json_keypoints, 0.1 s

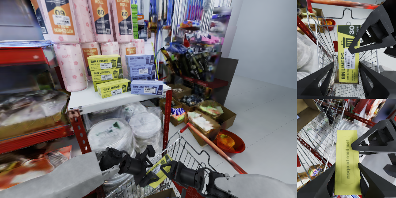R 476 -15 -289, 55 71 -45, -9 59 81, 48. L 473 38 -302, 19 -75 -63, -94 -32 10, 68. Base. Camera 148 61 223, 89 0 -45, -1 -100 0
{"right": {"points": [410.6, -99.7, -235.2, 479.4, -35.0, -316.6, 473.2, 4.8, -262.0]}, "left": {"points": [450.4, 128.4, -226.6, 431.5, 24.2, -298.1, 514.1, 51.9, -306.6]}, "base": [0.0, 0.0, 0.000]}

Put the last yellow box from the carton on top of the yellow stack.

{"right": {"points": [411.4, -99.6, -233.7, 479.4, -29.2, -307.4, 474.8, -0.3, -267.2]}, "left": {"points": [449.9, 130.3, -226.5, 430.1, 25.5, -297.6, 514.9, 53.9, -306.2]}}
